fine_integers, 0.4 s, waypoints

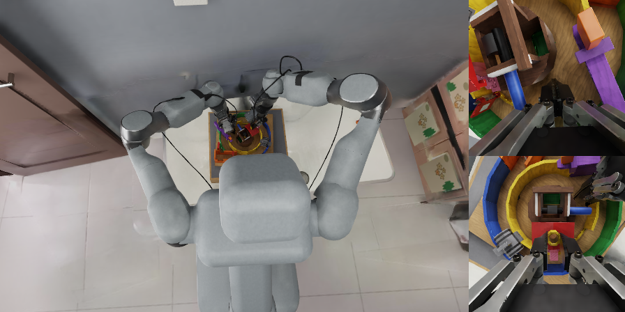R 458 -58 197, -12 23 -97, 86 50 1, 18. L 470 29 108, -17 -30 -94, -28 93 -24, 0. Camera -43 50 1316, 31 -1 -95, -5 -100 0
45811,-5805,19721,-14505,-25270,-1997,1781,46964,2859,10800,3788,-28761,4070,0

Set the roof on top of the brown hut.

45599,-5616,19715,-14466,-25184,-1946,1546,46913,2919,10394,3850,-28754,4020,0
